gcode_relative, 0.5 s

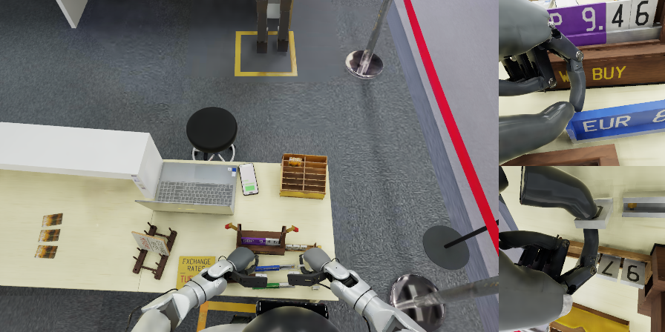R 347 -152 43, -3 34 -94, 99 13 2, 6, tips 64 101 103, 63 113 139, 46 91 76, 21 106 83, 1 113 79. L 331 31 45, -9 -43 -90, -94 33 -7, 0, tips 58 -117 75, 55 -127 120, 32 -104 59, 13 -114 66, -8 -116 61. Camera 71 36 1385, 47 3 -88, 6 -100 0

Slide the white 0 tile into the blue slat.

T1 G91 G1 X4.3 Y3.2 Z-8.8 A-0.1 B0.0 C-0.2 S0.0
